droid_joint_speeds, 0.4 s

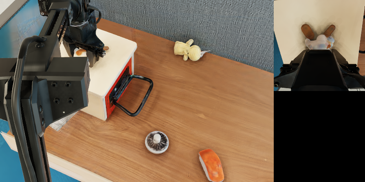R joints 28 22 -6 0 70 31, 344 182 120, 1 0 -100, -5 -100 -1, 39. Camera -10 -112 620, 52 26 -81, 45 -89 0

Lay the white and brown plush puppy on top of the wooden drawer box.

[-0.01, 0.00, 0.01, 0.01, -0.01, -0.02, 0.00]
